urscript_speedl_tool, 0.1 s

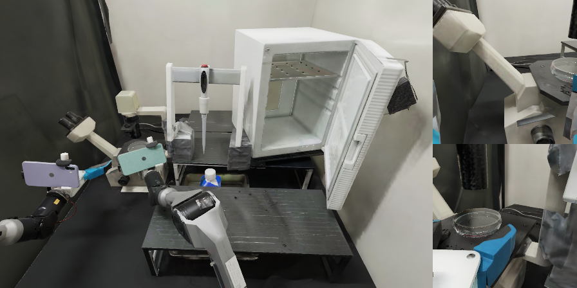R -313 559 760, -41 6 91, 91 -3 41, 105. L -485 531 678, 1 4 100, 100 7 -2, 116. Camera 599, 0 56 83, 100 0 0

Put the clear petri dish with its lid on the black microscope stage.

speedl(in_tool([0.015, -0.004, -0.053, 0.00, 0.00, 0.00]), a=5) # right
rq_move(25) # right
speedl(in_tool([0.000, 0.000, 0.000, 0.00, 0.00, 0.00]), a=5) # left
rq_move(0) # left
